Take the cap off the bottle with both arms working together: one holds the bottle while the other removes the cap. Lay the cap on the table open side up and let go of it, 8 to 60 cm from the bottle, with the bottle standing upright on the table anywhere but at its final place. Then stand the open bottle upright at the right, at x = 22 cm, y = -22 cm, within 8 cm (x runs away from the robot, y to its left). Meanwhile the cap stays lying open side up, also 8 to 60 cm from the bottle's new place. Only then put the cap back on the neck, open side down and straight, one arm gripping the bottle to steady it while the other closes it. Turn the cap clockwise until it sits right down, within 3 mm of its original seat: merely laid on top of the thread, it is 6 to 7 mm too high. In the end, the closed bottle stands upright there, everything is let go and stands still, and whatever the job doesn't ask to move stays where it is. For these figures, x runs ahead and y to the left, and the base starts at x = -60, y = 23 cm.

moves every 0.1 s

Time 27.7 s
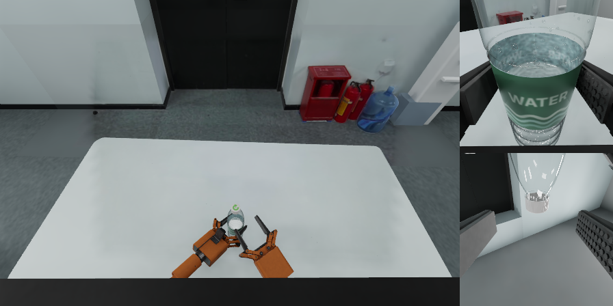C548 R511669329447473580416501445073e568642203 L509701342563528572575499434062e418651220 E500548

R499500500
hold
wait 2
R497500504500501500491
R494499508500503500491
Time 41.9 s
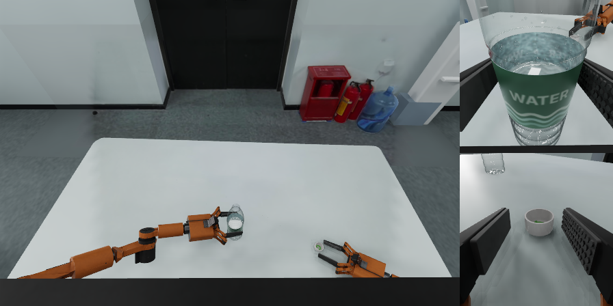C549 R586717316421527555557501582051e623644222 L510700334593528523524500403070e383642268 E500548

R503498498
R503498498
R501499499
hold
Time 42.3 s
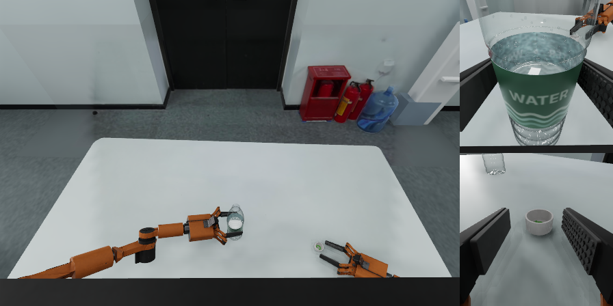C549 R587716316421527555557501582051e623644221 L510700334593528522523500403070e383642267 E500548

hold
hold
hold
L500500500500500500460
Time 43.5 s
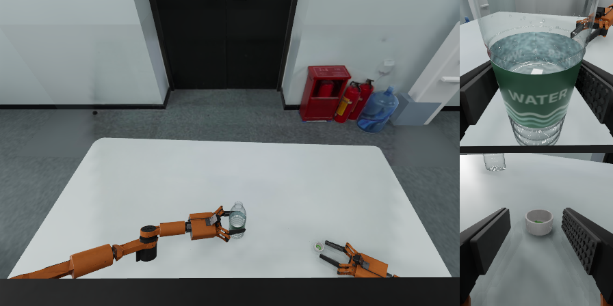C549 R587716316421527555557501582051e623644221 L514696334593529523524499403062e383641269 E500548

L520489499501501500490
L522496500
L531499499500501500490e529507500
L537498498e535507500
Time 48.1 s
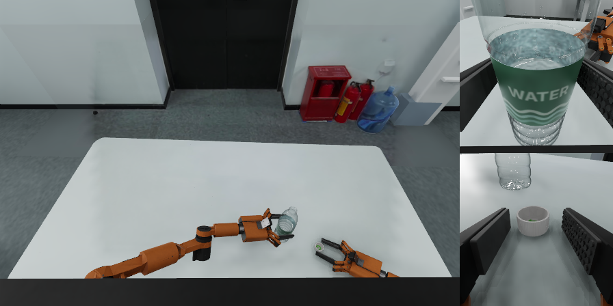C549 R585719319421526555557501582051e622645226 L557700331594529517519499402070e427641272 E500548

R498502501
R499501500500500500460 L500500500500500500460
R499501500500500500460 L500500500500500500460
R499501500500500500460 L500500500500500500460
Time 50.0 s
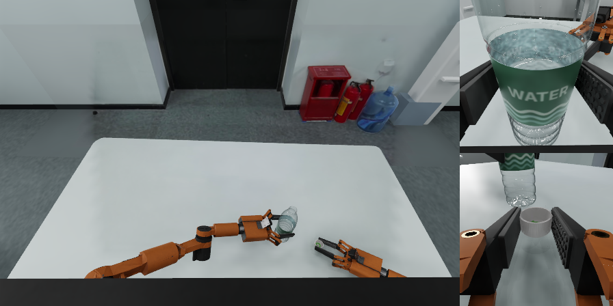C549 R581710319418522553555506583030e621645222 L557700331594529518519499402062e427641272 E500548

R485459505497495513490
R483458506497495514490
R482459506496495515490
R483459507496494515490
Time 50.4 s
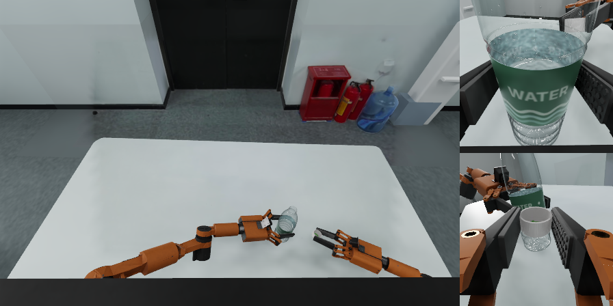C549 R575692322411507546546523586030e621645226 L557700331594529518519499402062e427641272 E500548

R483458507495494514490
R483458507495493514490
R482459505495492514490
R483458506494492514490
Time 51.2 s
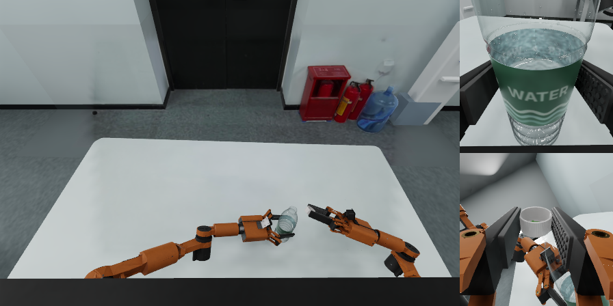C549 R562659327407477528513551585030e616647238 L557700331594529518519499402062e427641272 E500548

R494487502476491511490
R499496501456488514490
R500500500452487514490
R500500500452486514490
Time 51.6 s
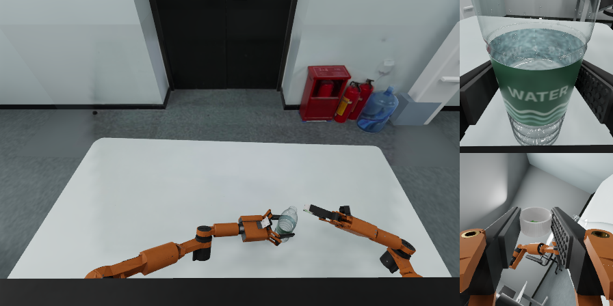C549 R560656327407474526485591538030e614647240 L557700331594529518519499402062e427641272 E500548

R500500500452486514490
R500500500451486514490
R500501500451487514490
R500501500452487513490
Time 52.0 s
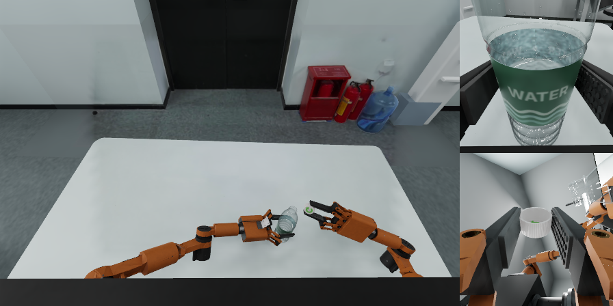C549 R560656328407473526464585460030e615647240 L557700331594529518519499402062e427641272 E500548

R500500500452486514490
R500500500452486514490
R500500500451486514490
R500500500451487514490
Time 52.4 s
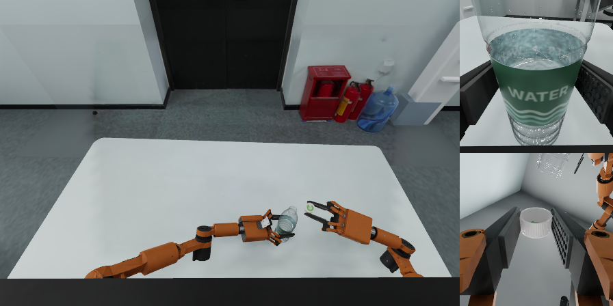C549 R560656328407473526467523408030e615647240 L557700331594529518519499402062e427641272 E500548

R492502502471492508490
R485503505491497503490
R484503505495499501490
R487502504496499501490
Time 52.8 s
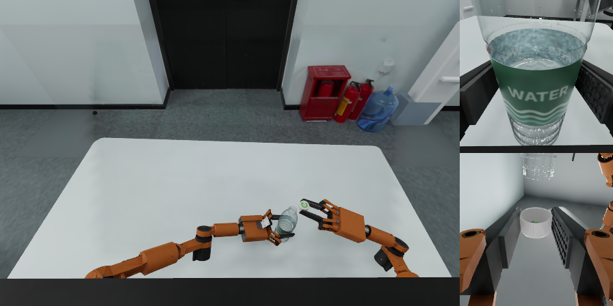C549 R556656330407473527471503404030e613647240 L557700331594529518519499402062e427641272 E500548

R490501503497499501490
R492502502497499501490
R495502501
R496502501
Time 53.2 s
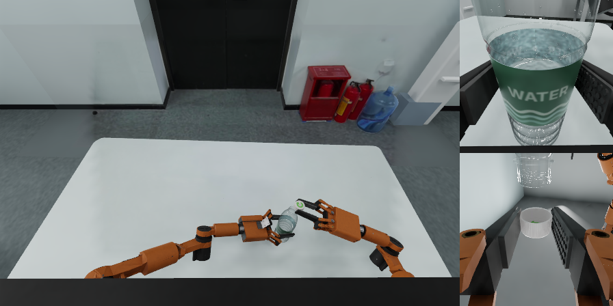C549 R553657330407473527472500404030e612648241 L557700331594529518519499402062e427641272 E500548

R497504501
R497504501
R496503501
R496503501
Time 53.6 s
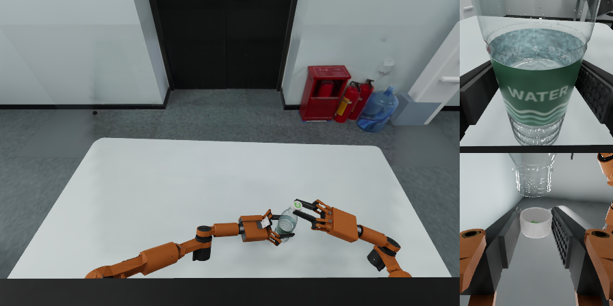C549 R552659331407473527473499404030e611648242 L557700331594529518519499402062e427641272 E500548

R497503501
R499502500
hold
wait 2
R499502501
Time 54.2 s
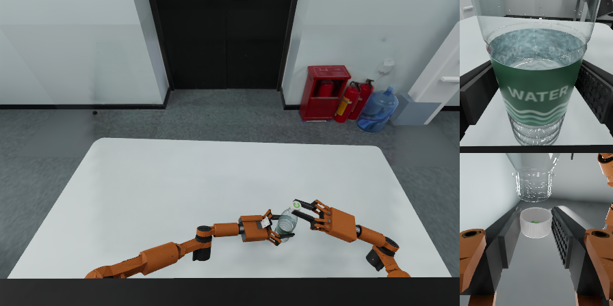C549 R551659331407473527472499404030e610648242 L557700331594529518519499402062e427641272 E500548

R499504502
R499505502
R499504501
R499504500
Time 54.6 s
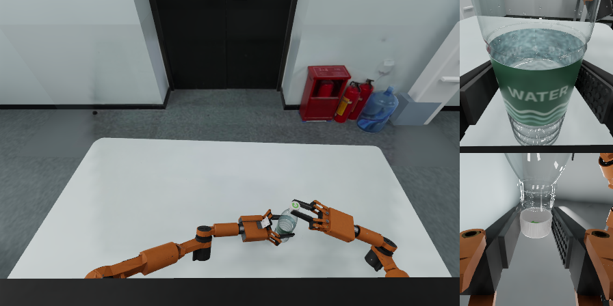C549 R551661332408473527472499404030e610648244 L557700331594529518519499402062e427641272 E500548

R499505500
R500505500
R500504500
R500504500
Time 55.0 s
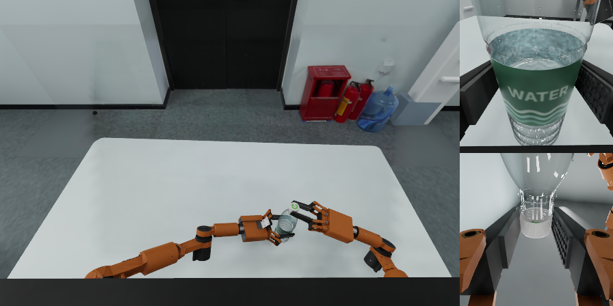C549 R551663332408473527472499404030e610648245 L557700331594529518519499402062e427641272 E500548

R500504500
R500504500
R500504500
R500505500
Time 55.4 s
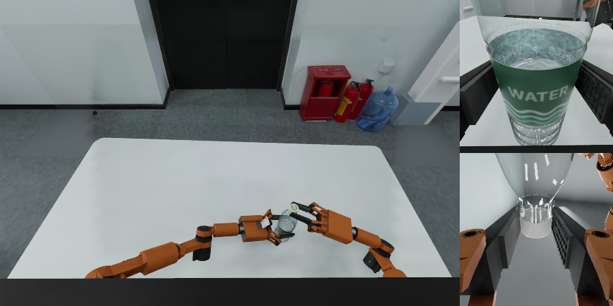C549 R550665331407473527472499404030e610647246 L557700331594529518519499402062e427641272 E500548

R500505500
R500505500
R500504501
R500504501
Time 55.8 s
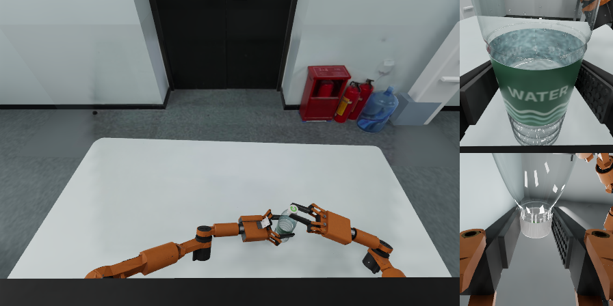C549 R550666331407473527473499404030e609647247 L557700331594529518519499402062e427641272 E500548

R500504500
R500505500
R500500500
R500500500
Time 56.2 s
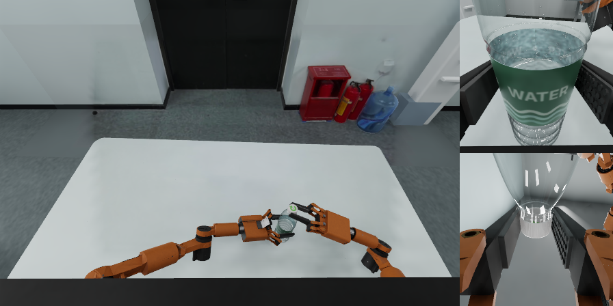C549 R550666332408472527472500404030e609647249 L557700332594529518519498402062e427641272 E500548

R500502499
hold
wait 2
R500502500
R500504500
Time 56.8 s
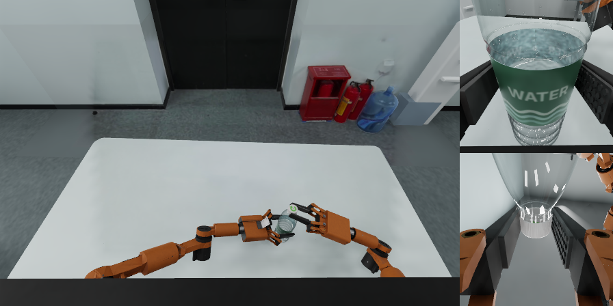C549 R550666332408472526473500404030e609647248 L557700332594529518519499402062e427641271 E500548

R500504500500504500490 L500501500500499500490
R500503501500508500490 L500501501500497500490
R500504500500513500490 L500500501501495500490
R499504500500517500490 L500500501500493500490
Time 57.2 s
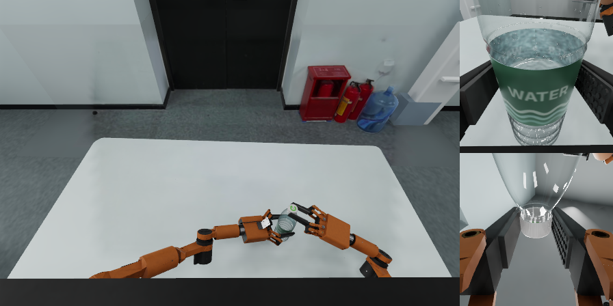C549 R550667332413471539459501409030e605649238 L557701332593529523524499403062e427642268 E500548

R500503499499518500490 L500500501500492500490
R500502498499518500490 L499501500500492500490
R500502498499518500490 L499501500500493500490
R500502499499518500490 L500500501500493499490e504505482
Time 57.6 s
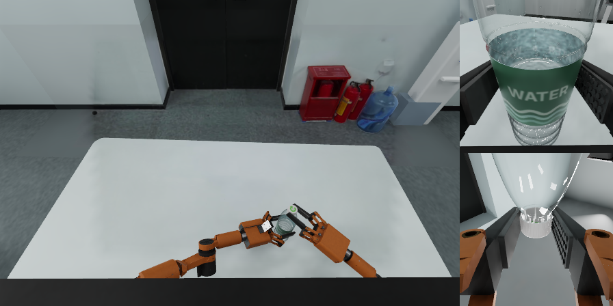C549 R550667332426472561436501423030e594649219 L557701333590529533535500406062e428645259 E500548

R500501499499518500490 L500500501500492499490
R500501499499518501490 L499501501499492500490
R499501499499518501490 L499501501499492500490
R499500500499518500490 L500500501499492500490
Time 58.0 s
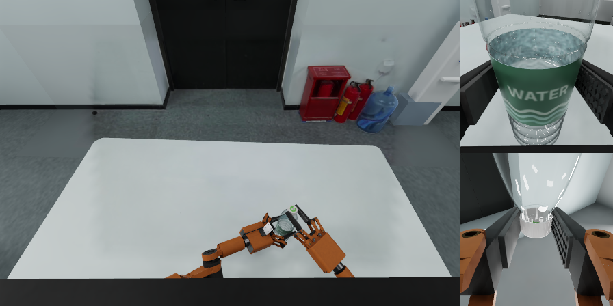C549 R551667332445473579418500443030e578646207 L557701333586529543545499411062e433646250 E500548

R500499500500518500490 L500500501499493500490
R500499500500518501490 L499500500500493500490
R500499500500518501490 L499501501500492500490
R500499499500518501490 L500501500499492500490
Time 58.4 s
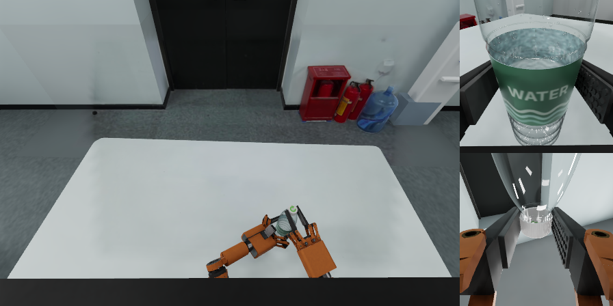C549 R551667332468473591406500467030e561640202 L556700334580529552554501416062e439646240 E500548

R500500499499511501490e481491493 L501500500499495499490
R499500500e499498495 L500501499498498498490
hold
hold
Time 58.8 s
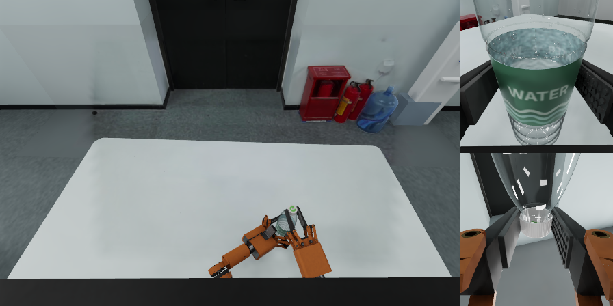C549 R551667332474473593404500473030e557638200 L556700334579529554556501417062e440645239 E500548

hold
R500499500501500500524 L500501499499500500514
R500499500500500500524 L500500500499500500511
R500500500500500500522 L500500500500500500511
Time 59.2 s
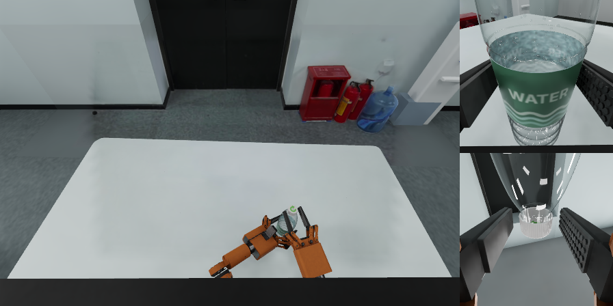C549 R551667332474473593404500473049e557638200 L556700334579529554557499418068e440645239 E500548

R500500500500500500506 L500500500501500500506
hold
hold
hold
R502501493500500500505 L492498495
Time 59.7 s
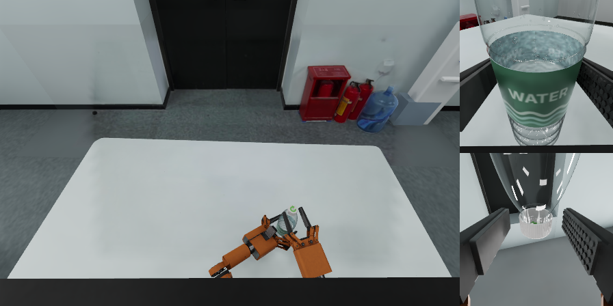C549 R551667332474473593404499473052e557638200 L556699334579528554557499418070e439646238 E500548

R504501486500500500505 L484496489
R505503481500500500515 L478496484
R506503482500500500513e513499484 L479495485
R505502484500500500509e514499485 L482497487
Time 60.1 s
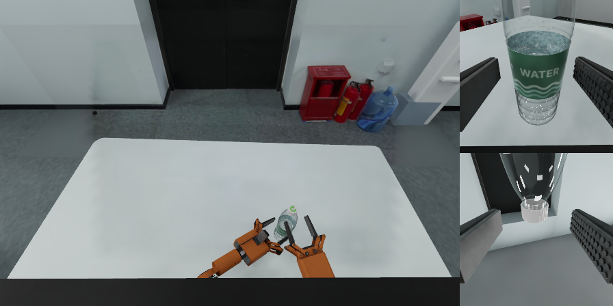C549 R553668325474473593404499473066e560637195 L548697329579528554557499418070e430649232 E500548

R504502486 L485498489
R504502489 L488498491
R502501494 L493499495
R502501496500500500506 L494499496
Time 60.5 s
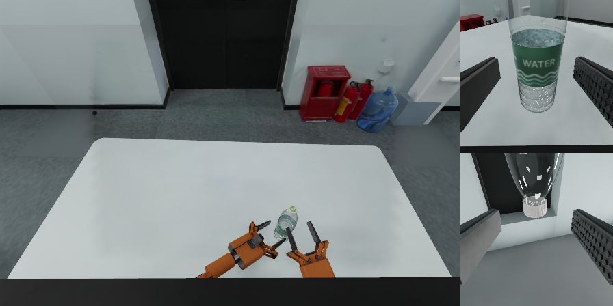C549 R554669321474473593404499473067e562636192 L544696326579528554557500418070e424650229 E500548

R502500495500500500506e510501493 L494499496
R501500495500500500505e512501492 L494500496
R502501496 L495499497
R501501496 L496499497
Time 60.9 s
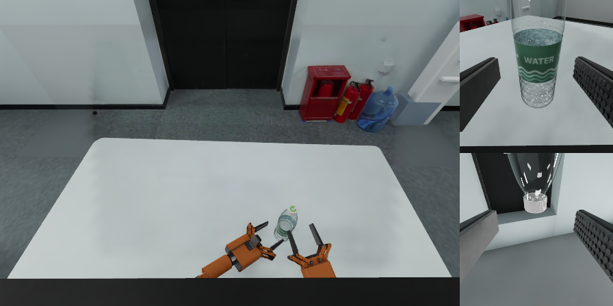C549 R555668319474473593404499473071e564636190 L541695324579528554557500418070e422651228 E500548

R501501496 L496500497
R501501497 L496500497
R501501497 L496499497
R501500498 L498500498
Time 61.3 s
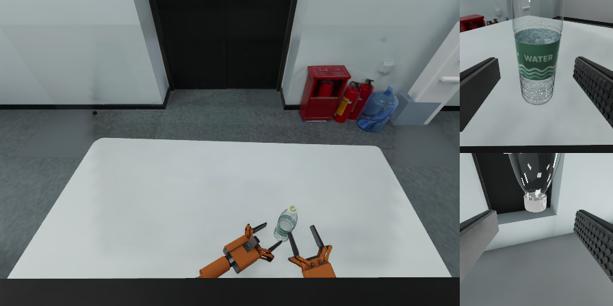C549 R555669318474473593404499473071e565636189 L540695323579528554557500418070e420651227 E500548

hold
hold
hold
hold
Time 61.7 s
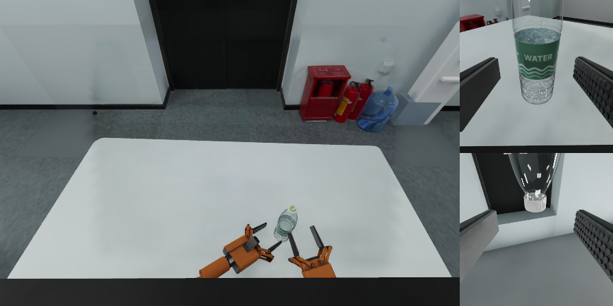C549 R555669318474473593404499473071e565636189 L540695323579528554557500418070e420651227 E500548

hold
hold
hold
hold
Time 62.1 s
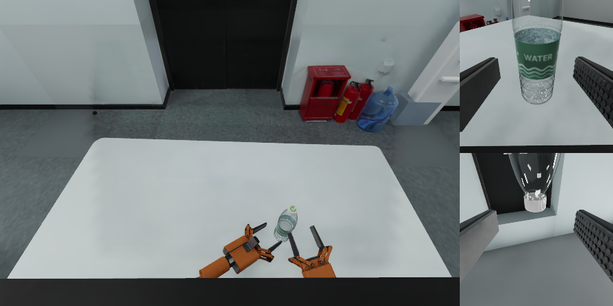C549 R555669318474473593404499473071e565636189 L540695323579528554557500418070e420651227 E500548

hold
hold
hold
hold
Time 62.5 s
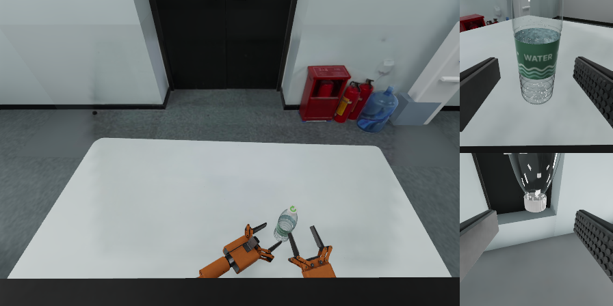C549 R555669318474473593404499473071e565636189 L540695323579528554557500418070e420651227 E500548

done
